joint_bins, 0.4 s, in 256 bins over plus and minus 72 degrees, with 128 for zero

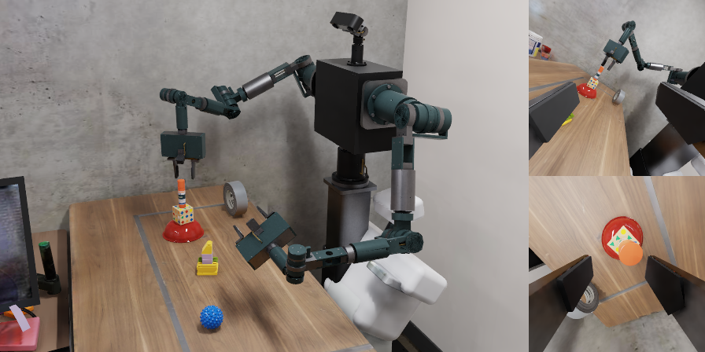R joints -26 84 50 -60 41 111 -28, 570 -188 233, 0 0 -100, 87 -50 0, 54. L joints -100 -70 94 -81 -119 83 56, 480 272 236, 10 -99 14, -82 -1 57, 80. Camera 944 1675 914, -32 -88 -34, -94 34 0

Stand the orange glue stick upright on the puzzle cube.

127 123 129 114 132 137 134 174 128 128 128 128 128 128 128 252
